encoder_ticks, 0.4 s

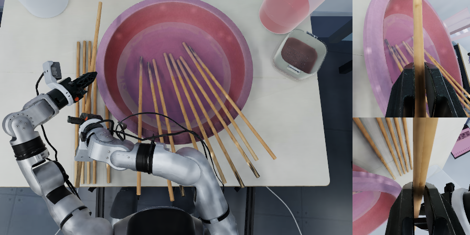R joints -127 -1 89 27 2 15 52, 301 200 196, 54 42 -73, 2 86 51, 9. L joints -67 56 0 43 -94 74 1, 413 187 208, 71 -60 -36, -15 -63 76, 10. Camera 155 4 859, 21 -7 -97, -1 -100 7
599,2039,3063,2353,2075,2215,2642,9,1286,2680,2046,2536,973,2887,2061,10

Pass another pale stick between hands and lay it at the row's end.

599,2039,3063,2353,2075,2216,2643,36,1287,2677,2042,2535,974,2884,2058,0
